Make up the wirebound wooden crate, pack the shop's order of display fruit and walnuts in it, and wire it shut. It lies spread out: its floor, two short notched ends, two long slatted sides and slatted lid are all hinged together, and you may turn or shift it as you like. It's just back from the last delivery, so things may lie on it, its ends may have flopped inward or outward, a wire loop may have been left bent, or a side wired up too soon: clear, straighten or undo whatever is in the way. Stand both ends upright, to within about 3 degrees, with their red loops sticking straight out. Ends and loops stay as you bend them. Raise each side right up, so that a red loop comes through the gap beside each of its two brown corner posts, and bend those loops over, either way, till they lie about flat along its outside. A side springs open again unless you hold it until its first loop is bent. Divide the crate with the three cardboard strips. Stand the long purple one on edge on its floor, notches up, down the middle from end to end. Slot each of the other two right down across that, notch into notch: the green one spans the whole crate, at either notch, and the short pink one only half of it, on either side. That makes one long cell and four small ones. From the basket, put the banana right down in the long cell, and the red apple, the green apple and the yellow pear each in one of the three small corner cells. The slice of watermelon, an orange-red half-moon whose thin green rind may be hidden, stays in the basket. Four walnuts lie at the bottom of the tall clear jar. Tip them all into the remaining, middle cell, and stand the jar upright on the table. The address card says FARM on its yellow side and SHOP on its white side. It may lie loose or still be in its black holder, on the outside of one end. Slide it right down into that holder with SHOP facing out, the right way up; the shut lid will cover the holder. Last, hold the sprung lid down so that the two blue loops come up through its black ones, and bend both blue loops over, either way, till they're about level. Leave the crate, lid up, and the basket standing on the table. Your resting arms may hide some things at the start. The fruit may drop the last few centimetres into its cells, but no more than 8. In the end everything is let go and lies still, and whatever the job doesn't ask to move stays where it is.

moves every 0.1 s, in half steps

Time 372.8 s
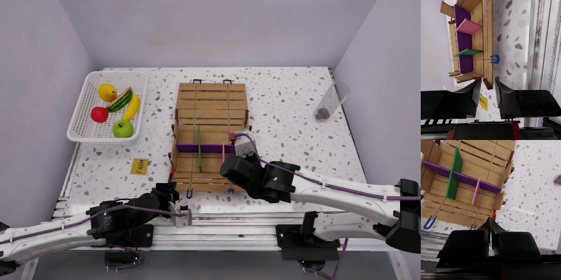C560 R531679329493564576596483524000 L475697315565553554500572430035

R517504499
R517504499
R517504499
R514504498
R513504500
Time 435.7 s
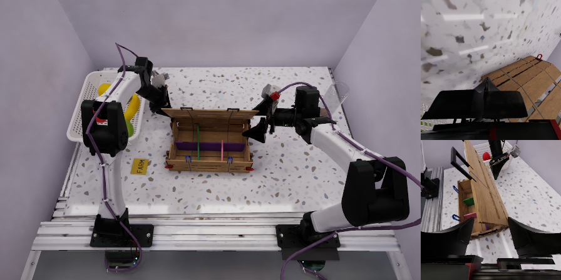C560 R533670364407526527530506595087 L465700393551585514586449497000

L461448507506498498500
L472452508509500498500
L483452504509500498500
L492460506510502497500
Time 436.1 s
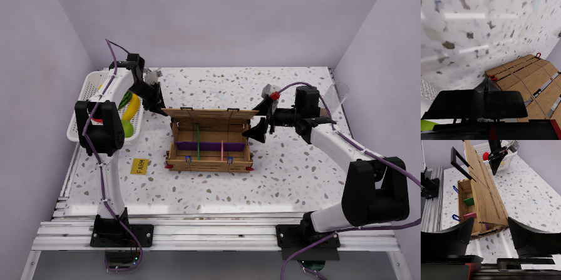C560 R533670364407526527530506595087 L460696392550585513586449499000

L499466508510502497500
L501472510510502497500
L500476513510502497500
L500476513512500495500
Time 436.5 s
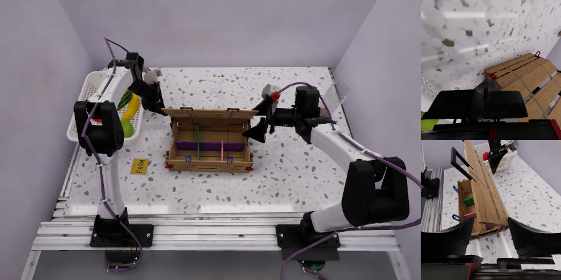C560 R533670364407526527530506595087 L460695392550585513586449499000

L502478514512500495500
L502480514512500495500
L502480514512500495500
L502480514512500495500
L502480514512500495500
L502480514512500495500
L502482514510500497500
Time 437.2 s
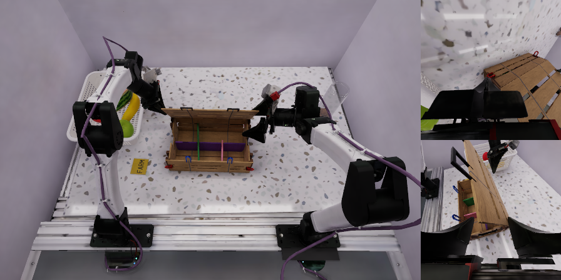C560 R533670364407526527530506595087 L460693393551585514586448498000

L502488512509500498500
L502498506
L501506504
L503506503
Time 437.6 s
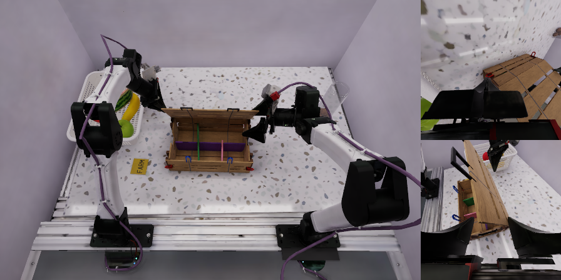C560 R533670364407526527530506595087 L460691393552584517585448497000

L501506502
L501508502
L501508502
L501506502
L501506502
L501506502
L501508502
L501506502
L501506502
L501506502
L501506502
R500500506 L496496498
R499500511 L486484496
R501500526 L473460489
R501500538 L459436482497498503500
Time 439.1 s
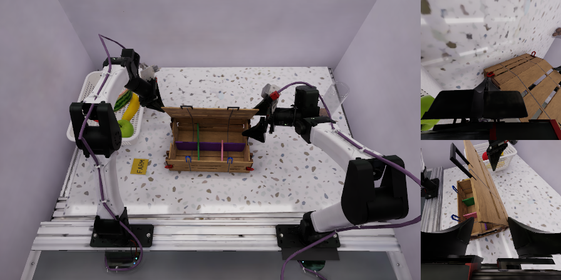C560 R533671365407527527530506595087 L458690393552584517585448497000

R500498534 L466438484
R504494536 L467434473494494505500
R511492541 L468440462484492509500
R529492544 L472454451473482515500
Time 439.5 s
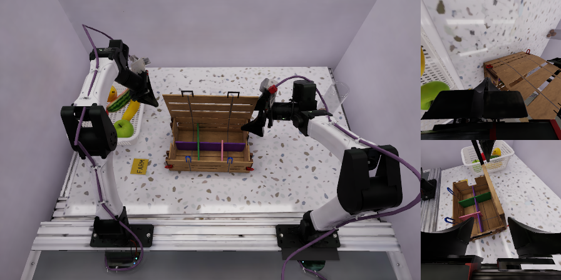C560 R533671371408527527530506595087 L453678392551584519586448499000

R548496538 L472466448467474520500
R567492517 L474494438459464526500
R572482502 L479504434455458530500
R560456491501492502500 L480502439460454533500
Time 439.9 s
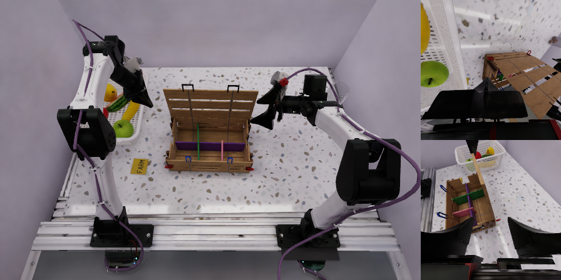C560 R543669376409527530533505594087 L449674386541590515588457517000

R548434486500490503500 L483504436462454535500
R524446482497490503500 L489510447468464530500
R509440479491492502460 L493514451472468529500
R499440480484496503460 L493518454472468529500
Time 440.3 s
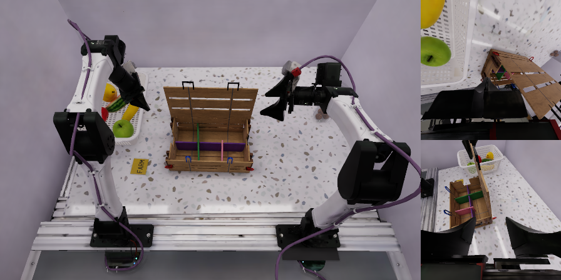C560 R548659377408528529531503595063 L448673380529595511588469536000

R497432487483498501460 L491520455474468528500
R490422498476504499460 L487518451475464532540
R486426502465508498460 L486518446476458536540
R480442507449516496470 L485520439478454542540
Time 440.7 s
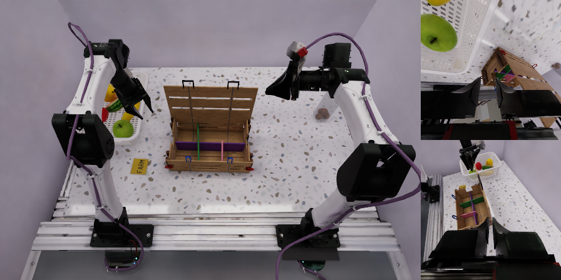C560 R547644379409529530533507594004 L447674375518598506584481552039

R475456511438522492492 L484518438481452545540
R472474510433526491500 L481522440485450547536
R475486513430532488500 L478524446489450549524
R478500514430536488500 L475530448493448550500
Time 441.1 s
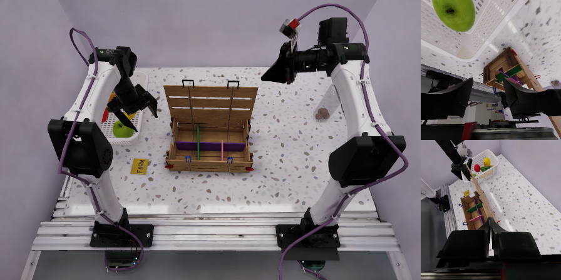C560 R542636384413539531543526587000 L446674365501600502573498568077

R480506514433538489500 L473532452497448552500
R479516515436540489500 L473534455503450553500
R479524518438544489500 L470534458508450553500
R476538521443546488500 L468536459514452554500
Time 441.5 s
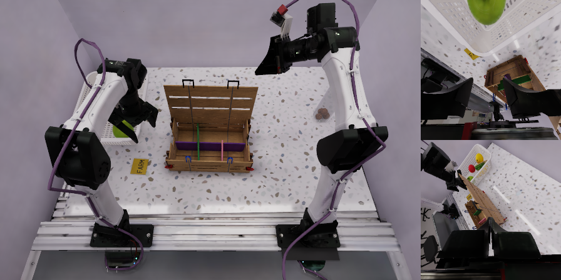C560 R538636388421550534557543569000 L445677357483599500556510582077

R475548523447548490500 L468536462517452554500
R478560526450550490500 L468538462522454554500
R480564530453552490500 L466538463527454553500
R483570535457552489500 L465544464529458554500
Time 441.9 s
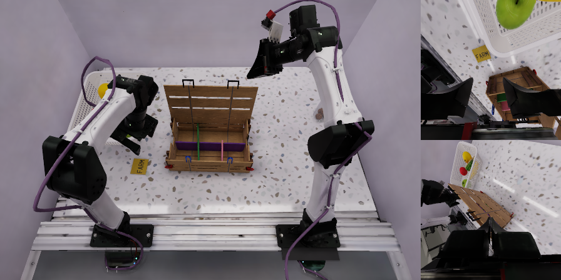C560 R534644391431562536572554544000 L444682348465594502538512592077

R481576540460550489500 L463542466534458553500
R484586537464544488500 L465548477533466548500
R488592536468538490500 L466554484530470542500
R493576529477530491500 L469544495525478536500
